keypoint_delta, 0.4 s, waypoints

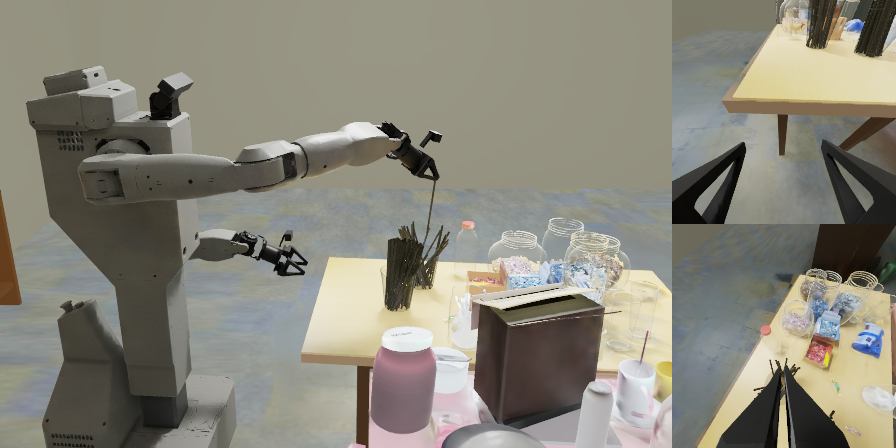R 295 513 1815, 72 63 28, 32 5 -95, 5. L -114 886 1991, 92 38 -8, -8 -2 -100, 89. Base. Camera 881, 0 34 94, 100 0 0

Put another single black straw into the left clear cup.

R494601497502500495498500503 L500500500 B500500500
